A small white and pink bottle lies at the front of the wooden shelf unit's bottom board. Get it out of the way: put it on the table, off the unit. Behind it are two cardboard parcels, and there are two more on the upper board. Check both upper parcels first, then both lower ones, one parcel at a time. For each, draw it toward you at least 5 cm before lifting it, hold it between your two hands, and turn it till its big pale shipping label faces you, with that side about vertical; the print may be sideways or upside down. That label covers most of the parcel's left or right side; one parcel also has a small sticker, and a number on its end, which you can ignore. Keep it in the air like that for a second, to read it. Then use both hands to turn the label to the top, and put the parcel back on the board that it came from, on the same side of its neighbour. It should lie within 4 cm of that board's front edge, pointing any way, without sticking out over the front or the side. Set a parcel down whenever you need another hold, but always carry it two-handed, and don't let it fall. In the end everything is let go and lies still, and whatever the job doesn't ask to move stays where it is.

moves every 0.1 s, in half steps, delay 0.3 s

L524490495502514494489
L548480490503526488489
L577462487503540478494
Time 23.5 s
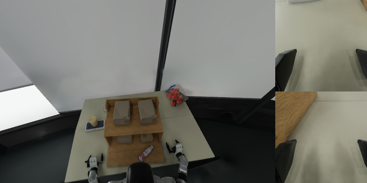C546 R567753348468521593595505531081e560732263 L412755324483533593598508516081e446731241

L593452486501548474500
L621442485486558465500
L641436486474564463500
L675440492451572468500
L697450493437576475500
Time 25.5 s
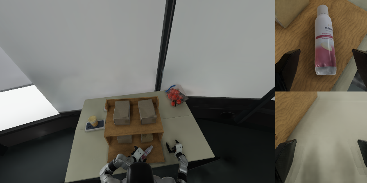C546 R567753348468521593595505531081e560732263 L508741319559565548566496425071e445728287

Le494492506
hold
hold
hold
hold
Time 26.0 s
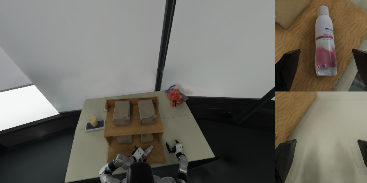C546 R567753348468521593595505531081e560732263 L509741320559565548566496425071e444727287

L506512506498498502500
L511524513498496504500
L519544521496494508500
L523556527495492512500
L521554525497492512500
L515544521498494510500
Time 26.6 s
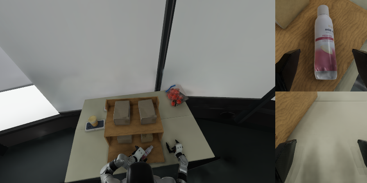C546 R567753348468521593595505531081e560732263 L510744321558566548567496426071e446728288

L507526512500496506460
L504512506500498502460
L502502502500500500465
L502500500500500500483
L502500500500500500485
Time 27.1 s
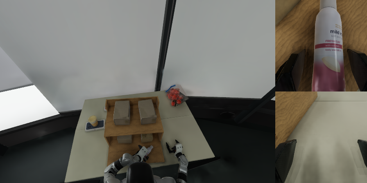C546 R567753348468521593595505531081e560732263 L514753325551571549570499429037e451730289

L502500500500500500485
L504484498500500498485
L506468496
L484462489498508494490
L460464488496516490490
L425478483492518490490
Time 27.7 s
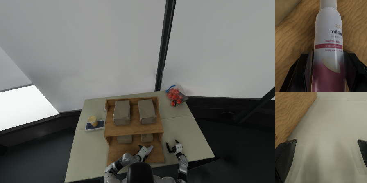C546 R567753348468521593595505531081e560732263 L514752325551570550570499429037e450730288

L411486476488518489490
L379488483488508489490
L358484494493498488490
L326480502504480494490
L312472506516466499490
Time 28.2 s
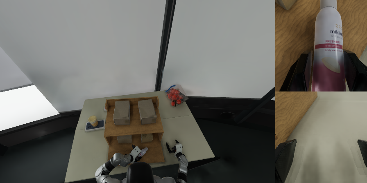C546 R567753348468521593595505531081e560732263 L496749320558573536563488423037e435721279

L299462515528450507490
L291456529535438516490
L286464533531432519490
L287478525523432519490
L321506516513442513490
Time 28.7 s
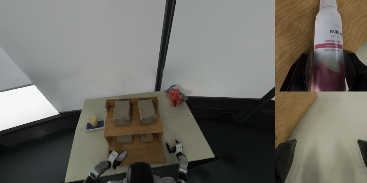C546 R567753348468521593595505531081e560732263 L453751314544574551584487447037e421705251

L351528511506450508490
L406534508502468506490
L444536500498480504490
L476530495498492504490
L488524495
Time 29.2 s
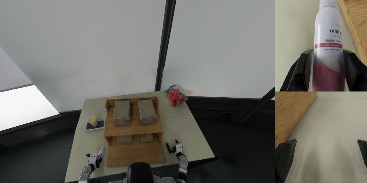C546 R567753348468521593595505531081e560732263 L418753319513569571599497485037e424707242

L492512496
L490504498
L490498498
L490498498
L490498496
